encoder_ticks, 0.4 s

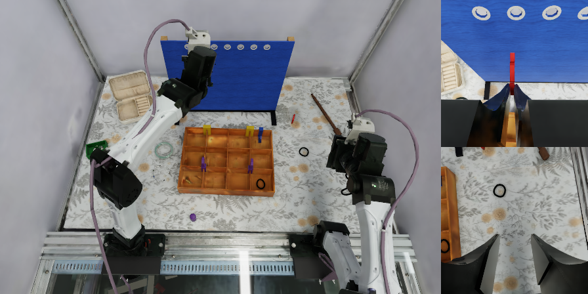R joints -8 41 49 -45 0 0, 228 -336 222, 80 -11 -60, -14 -99 -1, 41. L joints -33 104 107 -30 -31 -14, 467 92 333, 93 3 -36, 2 -100 -3, 6. Camera -176 25 981, 50 0 -87, 0 -100 0
1957,2517,2607,1532,2045,2047,41,1667,3229,3263,1709,1694,1888,6

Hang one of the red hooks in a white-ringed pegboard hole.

1957,2517,2607,1532,2045,2047,41,1672,3241,3308,1711,1713,1899,0
